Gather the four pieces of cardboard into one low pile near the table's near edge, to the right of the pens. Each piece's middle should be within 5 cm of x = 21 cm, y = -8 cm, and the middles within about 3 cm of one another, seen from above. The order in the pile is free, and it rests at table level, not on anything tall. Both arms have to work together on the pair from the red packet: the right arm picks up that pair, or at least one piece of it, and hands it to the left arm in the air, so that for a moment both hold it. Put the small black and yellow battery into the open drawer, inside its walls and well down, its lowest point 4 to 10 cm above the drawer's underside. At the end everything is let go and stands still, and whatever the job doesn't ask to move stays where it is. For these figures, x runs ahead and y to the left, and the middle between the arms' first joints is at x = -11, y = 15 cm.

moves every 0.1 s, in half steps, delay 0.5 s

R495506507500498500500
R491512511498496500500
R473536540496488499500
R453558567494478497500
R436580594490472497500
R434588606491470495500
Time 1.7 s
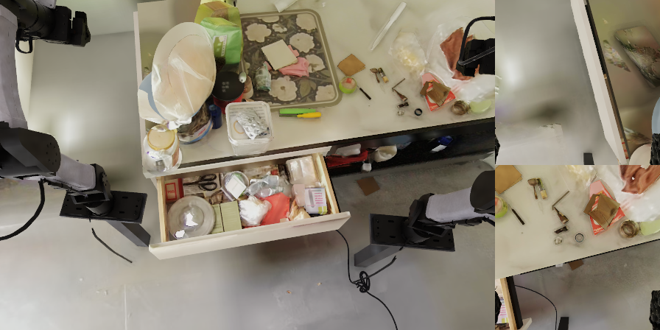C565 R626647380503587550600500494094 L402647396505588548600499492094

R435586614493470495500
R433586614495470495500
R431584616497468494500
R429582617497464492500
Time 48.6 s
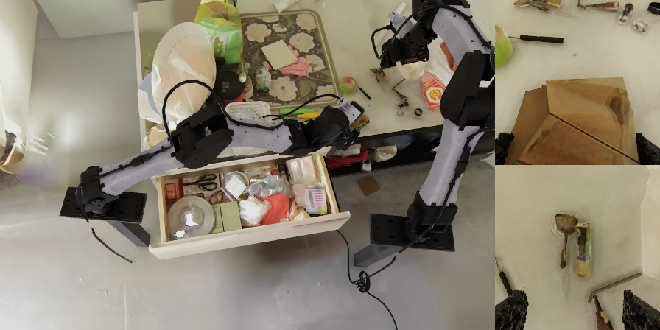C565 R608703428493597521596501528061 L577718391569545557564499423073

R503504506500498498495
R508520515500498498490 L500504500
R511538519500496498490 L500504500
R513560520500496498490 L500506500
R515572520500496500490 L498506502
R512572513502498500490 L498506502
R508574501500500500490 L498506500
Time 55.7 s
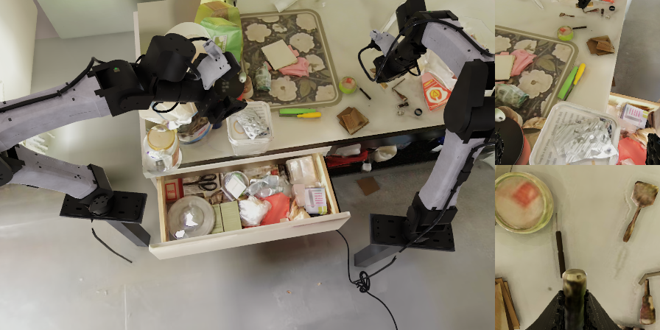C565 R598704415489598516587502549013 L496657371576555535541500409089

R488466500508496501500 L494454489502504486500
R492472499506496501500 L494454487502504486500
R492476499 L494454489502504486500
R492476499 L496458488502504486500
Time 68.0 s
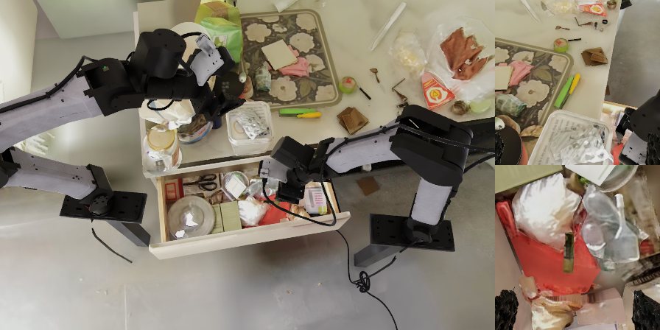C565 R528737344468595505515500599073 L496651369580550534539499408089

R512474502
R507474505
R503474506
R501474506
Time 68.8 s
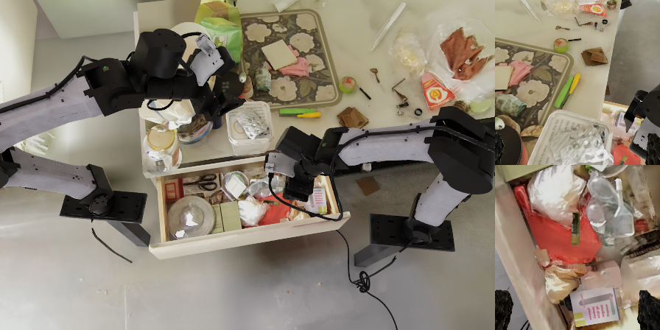C565 R533724342475597502515502599079 L496651369580550534539499408089

R501474506
R501474506
R499478506
R499484506
R499484506
R499484504
R499484504
R499484506
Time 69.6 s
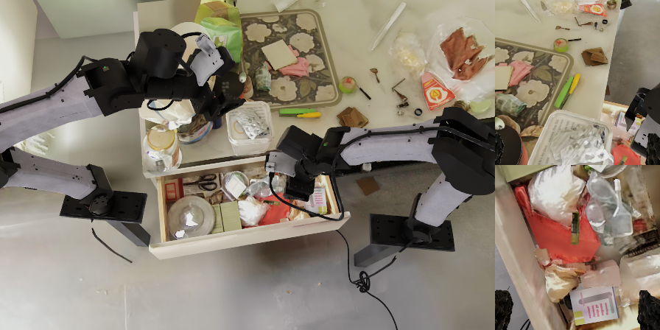C565 R533723342474597503515501599079 L496651369580550534539499408089

R499484506
R499484506
R499484504
R499484504
R497484505
R499484506
R499484506
R499484506
R499484504
R497484505
R497486505
R499488504
R499488504
R499488504
R499488504
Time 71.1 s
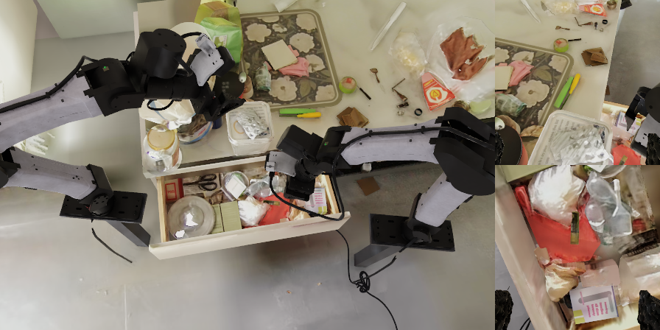C565 R533722342474597503515501599079 L496651369580550534539499408089

done
